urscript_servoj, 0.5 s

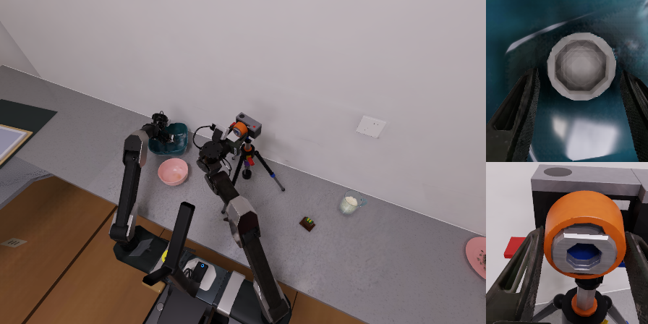R joints 57 130 -134 -18 -71 -18, 430 4 439, 97 -24 3, -24 -97 0, 51. L joints 17 145 -120 30 -1 1, 548 496 26, 48 12 -87, 24 -97 0, 55. Camera -161 -277 1152, 54 24 -81, 41 -91 0
servoj([0.9984, 2.2775, -2.3313, -0.3197, -1.2355, -0.3165]) # right
rq_move(108) # right
servoj([0.3035, 2.5341, -2.0972, 0.5283, -0.0253, 0.0244]) # left
rq_move(97) # left

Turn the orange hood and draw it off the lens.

servoj([1.0010, 2.2851, -2.3442, -0.3304, -1.2419, -1.0539]) # right
rq_move(228) # right
servoj([0.3049, 2.5257, -2.0987, 0.5279, -0.0252, 0.0257]) # left
rq_move(92) # left
